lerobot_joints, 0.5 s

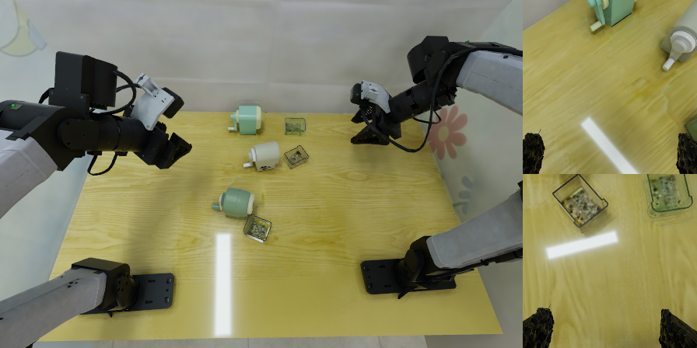R joints -2 95 71 -59 -33 -75, 323 -230 129, 13 54 -83, 96 -27 -2, 64. L joints -13 66 53 -41 19 23, 279 190 177, 46 -44 -77, -68 -74 2, 78. Camera -36 39 609, 46 -5 -89, -6 -100 3
{"right_j1.pos": -2.4, "right_j2.pos": 94.7, "right_j3.pos": 71.2, "right_j4.pos": -58.9, "right_j5.pos": -33.2, "right_j6.pos": -74.6, "right_grip.pos": 69, "left_j1.pos": -12.7, "left_j2.pos": 65.7, "left_j3.pos": 52.8, "left_j4.pos": -41.5, "left_j5.pos": 19.0, "left_j6.pos": 22.7, "left_grip.pos": 82}

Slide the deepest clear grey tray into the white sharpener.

{"right_j1.pos": 1.8, "right_j2.pos": 107.4, "right_j3.pos": 78.9, "right_j4.pos": -63.0, "right_j5.pos": -38.9, "right_j6.pos": -92.3, "right_grip.pos": 68, "left_j1.pos": -18.9, "left_j2.pos": 76.0, "left_j3.pos": 46.2, "left_j4.pos": -20.3, "left_j5.pos": 29.9, "left_j6.pos": 30.7, "left_grip.pos": 81}
